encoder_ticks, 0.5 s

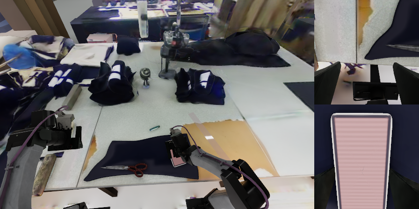R joints 27 84 39 -9 9 14, 293 -180 32, 58 12 -80, 19 -98 -1, 84. L joints 11 77 89 -74 4 10, 269 354 251, 47 1 -88, 0 -100 -1, 84. Camera -48 -41 853, 68 -5 -73, -8 -100 -1
2359,3004,2489,1941,2152,2203,84,2169,2926,3057,1208,2097,2160,84

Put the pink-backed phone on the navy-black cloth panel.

2359,3010,2494,1943,2159,2206,63,2163,2922,3049,1211,2104,2168,85
